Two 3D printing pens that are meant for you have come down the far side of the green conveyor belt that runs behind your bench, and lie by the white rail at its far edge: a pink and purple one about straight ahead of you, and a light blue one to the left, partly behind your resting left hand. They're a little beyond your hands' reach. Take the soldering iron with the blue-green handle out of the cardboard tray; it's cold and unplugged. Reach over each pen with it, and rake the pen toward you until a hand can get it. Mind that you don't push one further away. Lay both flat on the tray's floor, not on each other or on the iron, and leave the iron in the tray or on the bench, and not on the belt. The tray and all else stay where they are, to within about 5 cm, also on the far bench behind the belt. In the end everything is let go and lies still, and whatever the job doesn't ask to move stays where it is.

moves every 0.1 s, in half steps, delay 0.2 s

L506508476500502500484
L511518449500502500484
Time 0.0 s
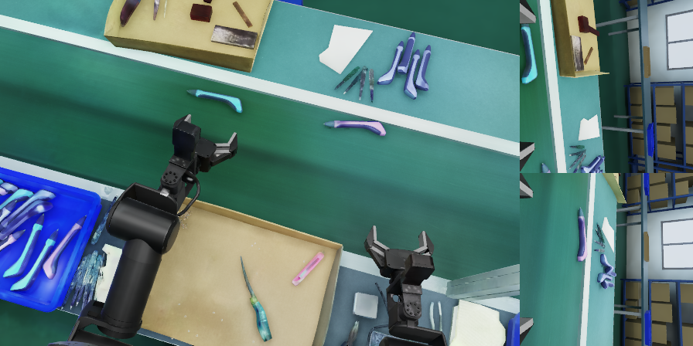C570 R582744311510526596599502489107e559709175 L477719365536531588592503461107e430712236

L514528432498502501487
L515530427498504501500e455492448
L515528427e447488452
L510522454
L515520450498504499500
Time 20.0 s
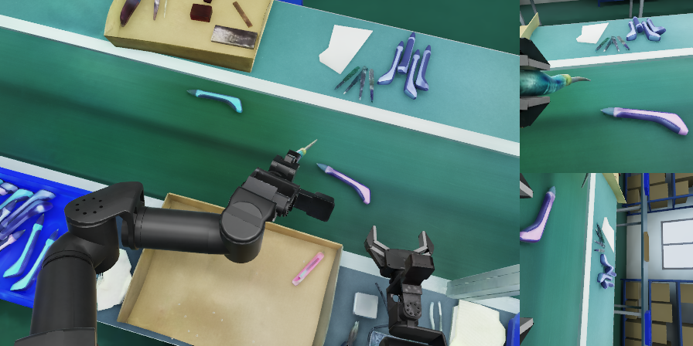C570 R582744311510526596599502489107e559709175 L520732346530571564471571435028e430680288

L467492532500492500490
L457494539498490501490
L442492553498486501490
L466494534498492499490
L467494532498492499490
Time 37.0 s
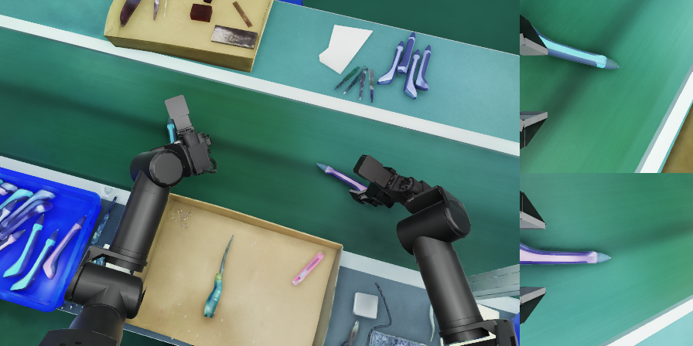C570 R565760341463583542550480584060e588690235 L456761368483586547594500535059e434701267

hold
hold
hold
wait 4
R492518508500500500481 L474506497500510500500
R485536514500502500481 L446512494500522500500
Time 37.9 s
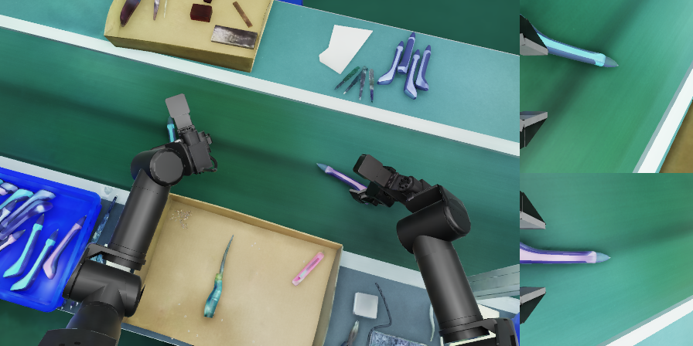C570 R565760341463583542550480584060e588690236 L456761369483586547594500535059e432700268

R483540515500502500487 L426528495499524502483
R489534513 L434538500499522502483
R494522510 L450532499499516502488
R492522510499504498500 L473534507499508502500
R491524513 L492542517
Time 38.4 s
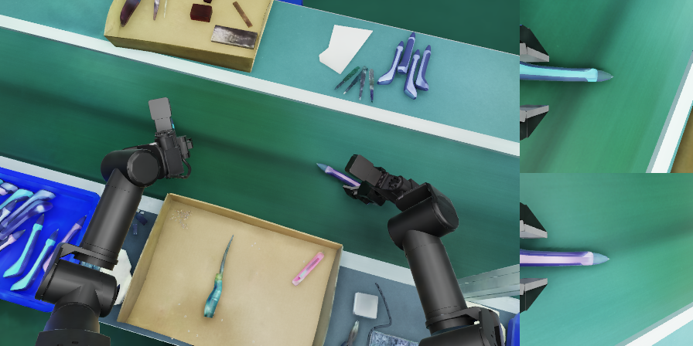C570 R562767344463583542550480584043e582690241 L444765370491586550598499519045e422698268

R488522509 L498536517
R496518509 L498526515
R500510506500500500460 L498514509500500500460
R501502504500500500460 L501504504500500500460
R502500501500500500469 L502502499500500500469
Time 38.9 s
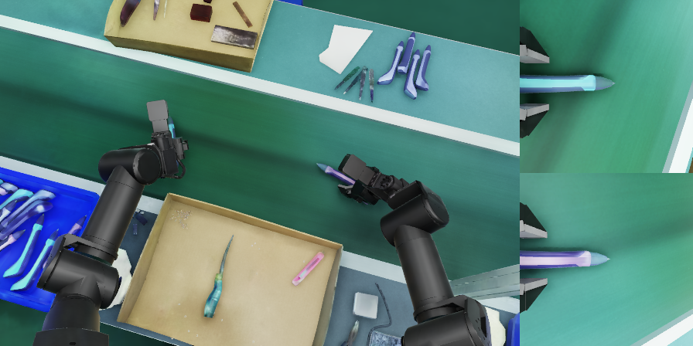C570 R560772347464583542551479584037e576689245 L441773373492586550599500517038e423695272

R500500500500500500480 L503504497498500501482
R500500500500502500480 L501502498498500501482
R500500500500502500480 L501502498500502500482
R501484498 L501486498
R501466498 L499468496
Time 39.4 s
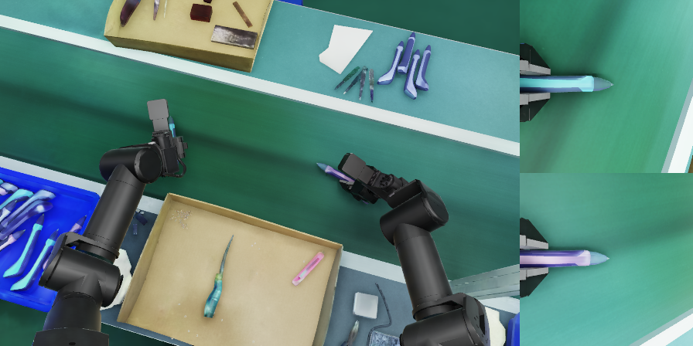C570 R560772347464583542551479583020e576689245 L441773374492586550599500517020e424695272

R495444495 L500442494
R489434491 L499430490
R485424481e551498465 L503424482
R481422476e549496466 L504422476
R488454485 L502452485
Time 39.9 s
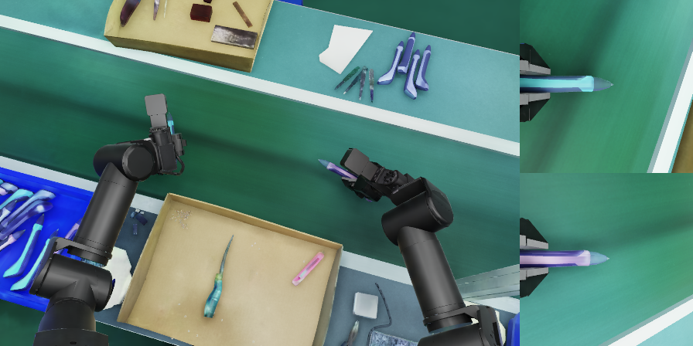C570 R559761345464583542552480583020e583690240 L442762371492587549599501516020e420696270

R490484494 L497482497
R501502496 L496498499
hold
hold
hold
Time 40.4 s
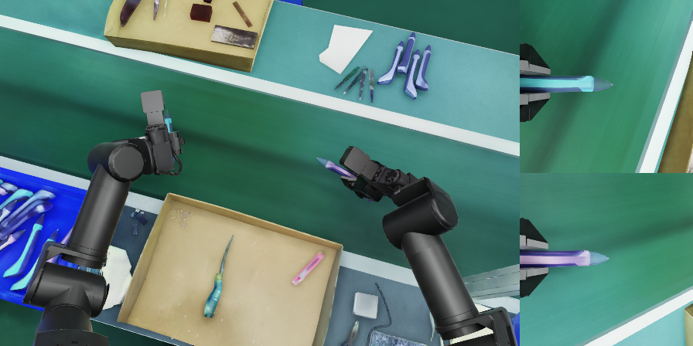C570 R557753343464583543551479583020e588690236 L443754368492586550599500516020e417697266

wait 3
R485492477 L505492474500504500490
R471484456 L511484449500508500490
R459482443 L512488432498510501490
R459484441502502499490 L511490428498510501490
R456486439 L513490426500512500490
R469492461 L508494452500508500490
R472496460501500502490 L508498452500506500490
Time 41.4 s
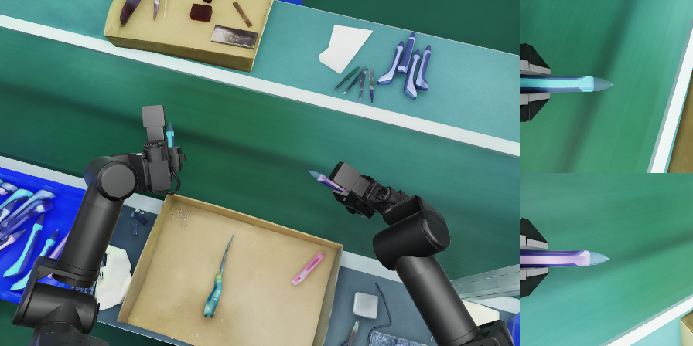C570 R550750331465583543553479582020e591693227 L445750355496586550600500509020e413700258

R469496448 L510496439500508500490
R455496436500502500490 L512502424498512501490
R469498457 L507502448500508500490
R467502455 L508502448500508500490
R467502447500502500490 L512502437500510500490
